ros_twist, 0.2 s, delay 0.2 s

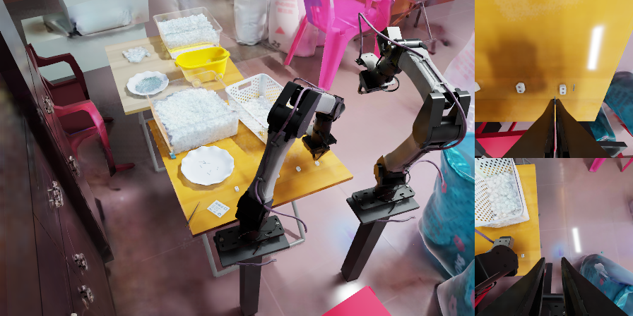R 274 -268 259, 48 2 -87, 3 -100 -1, 23. L 220 -96 46, 0 -1 -100, 9 -100 1, 1. Camera -559 448 991, 66 -21 -72, -31 -95 -1

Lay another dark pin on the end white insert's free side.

right_twist: {linear: {x: 0.000, y: 0.000, z: 0.000}, angular: {x: 0.00, y: 0.00, z: 0.00}}
right_gripper: {position: 0.023}
left_twist: {linear: {x: 0.001, y: 0.000, z: -0.023}, angular: {x: -0.01, y: 0.02, z: 0.00}}
left_gripper: {position: 0.000}
